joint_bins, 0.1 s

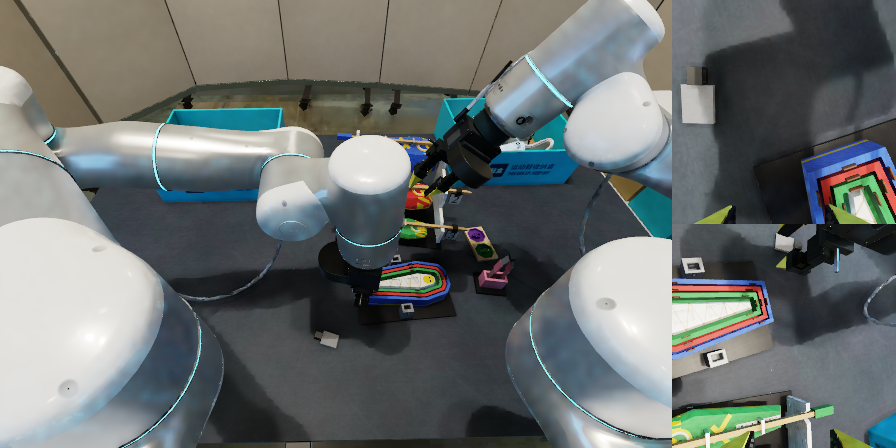R joints -95 98 -6 127 -61 25 -58, 596 -152 274, 1 51 -86, 15 85 51, 40. L joints 89 44 11 133 100 12 104, 426 -36 119, 2 -2 -100, 97 -25 2, 47. Camera 141 35 736, 61 -2 -79, -3 -100 0

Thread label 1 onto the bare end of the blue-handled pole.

132 124 128 127 125 130 122 120 130 137 140 134 139 136 130 141
